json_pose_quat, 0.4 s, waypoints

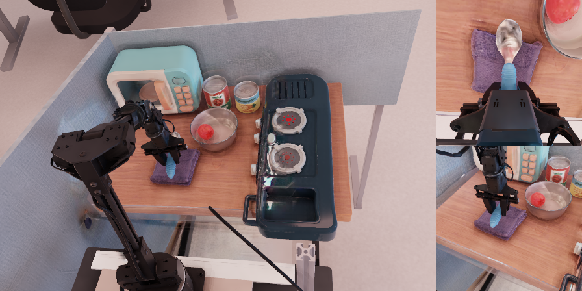R 288 50 62, 0 -7 -100, 13 -99 7, 23. Camera -198 -259 740, 59 23 -77, 14 -97 -18
{"arm": {"position": [0.288, 0.050, 0.062], "rotation": [0.035, 0.997, 0.066, -0.004], "gripper": 0.023}}

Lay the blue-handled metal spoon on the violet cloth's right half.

{"arm": {"position": [0.287, 0.033, 0.043], "rotation": [0.046, 0.997, 0.066, -0.003], "gripper": 0.017}}
